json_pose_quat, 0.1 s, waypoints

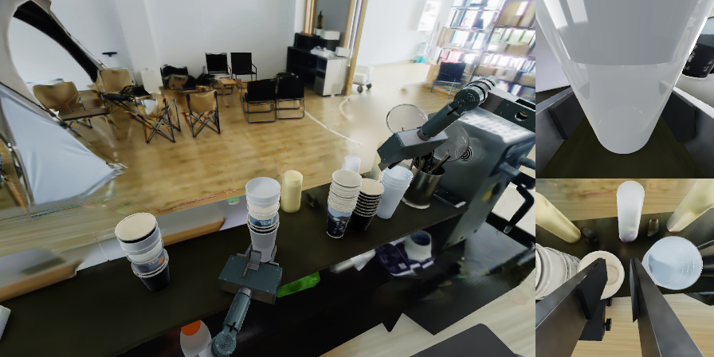R 596 -580 247, 50 0 -86, 0 -100 0, 22. L 585 -181 35, 81 -58 -7, -58 -81 0, 62. Base. Head -20 35. Camera 99 -19 654, 77 -28 -57, -33 -94 1
{"right": {"position": [0.596, -0.580, 0.247], "rotation": [0.001, -0.965, -0.002, -0.261], "gripper": 0.022}, "left": {"position": [0.585, -0.181, 0.035], "rotation": [0.207, 0.697, -0.224, 0.648], "gripper": 0.062}, "base": [0.000, 0.000, 0.000], "head": [-0.351, 0.616]}

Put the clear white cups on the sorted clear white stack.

{"right": {"position": [0.621, -0.463, 0.269], "rotation": [0.023, -0.965, -0.038, -0.258]}, "left": {"position": [0.585, -0.181, 0.036], "rotation": [0.206, 0.697, -0.222, 0.650], "gripper": 0.059}, "head": [-0.346, 0.614]}
